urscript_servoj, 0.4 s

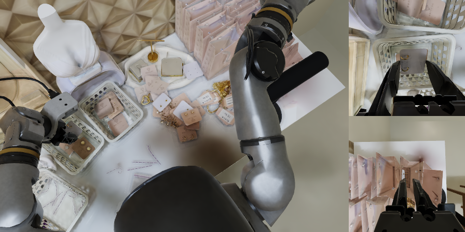R joints -107 -45 -117 47 -73 55 -47, 270 -444 194, -1 -47 -88, -100 1 1, 11. L joints -93 44 -95 38 -41 34 -65, 363 130 85, 4 -24 -97, -96 -28 3, 44. Camera 49 6 743, 29 -18 -94, -54 -84 0
servoj([-1.8600, -0.7826, -2.0342, 0.8269, -1.2765, 0.9536, -0.8125]) # right
rq_move(219) # right
servoj([-1.6175, 0.7622, -1.6629, 0.6643, -0.7231, 0.5965, -1.1328]) # left
rq_move(117) # left

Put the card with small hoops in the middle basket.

rq_move(222) # right
servoj([-1.5418, 0.7224, -1.6675, 0.7460, -0.7057, 0.5248, -1.0911]) # left
rq_move(127) # left
